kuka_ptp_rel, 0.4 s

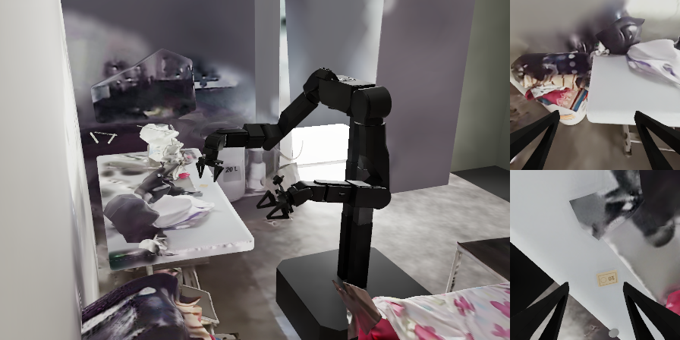R joints -37 25 19 -64 -27 44 77, 537 -269 50, 24 10 -97, 74 -66 12, 71. L joints -4 -5 1 105 4 0 -31, 445 238 92, 94 3 -35, 2 -100 -2, 99. Camera 972 1636 798, -31 -89 -34, -94 33 0

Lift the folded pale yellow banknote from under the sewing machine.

R: PTP_REL {A1 -8.16, A2 -0.38, A3 9.07, A4 12.17, A5 -2.43, A6 5.12, A7 0.08}
R: GRIP(68.7)
L: GRIP(98.9)
